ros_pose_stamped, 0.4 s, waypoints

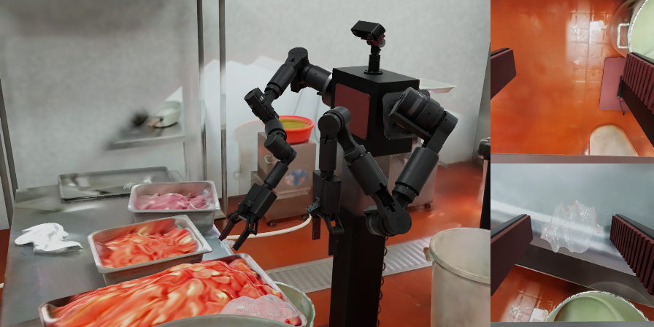R 556 177 14, 69 22 -69, 31 -95 0, 68. L 369 477 120, -1 2 -100, 0 -100 -2, 86. Camera 1021 1617 845, -32 -88 -34, -94 34 0
right_pose: {position: {x: 0.5559, y: 0.1775, z: 0.0135}, orientation: {x: -0.908, y: -0.142, z: -0.390, w: 0.063}}
right_gripper: {position: 0.0685}
left_pose: {position: {x: 0.3693, y: 0.4772, z: 0.1204}, orientation: {x: -1.000, y: 0.002, z: 0.004, w: 0.008}}
left_gripper: {position: 0.0856}

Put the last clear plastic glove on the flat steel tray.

right_pose: {position: {x: 0.5565, y: 0.1819, z: 0.0167}, orientation: {x: -0.905, y: -0.146, z: -0.394, w: 0.066}}
right_gripper: {position: 0.0216}
left_pose: {position: {x: 0.3693, y: 0.4772, z: 0.1204}, orientation: {x: -1.000, y: 0.001, z: 0.004, w: 0.008}}
